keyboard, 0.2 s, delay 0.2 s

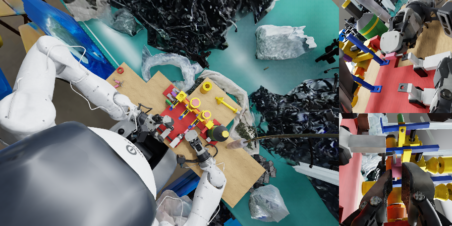R 92 855 -20, -53 -10 84, 1 -99 -11, 10. L -5 806 -21, 88 3 -47, -39 59 -70, 99. Camera 985, 0 100 8, 100 0 0

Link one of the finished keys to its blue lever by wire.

R> f2 k1 j1 x10
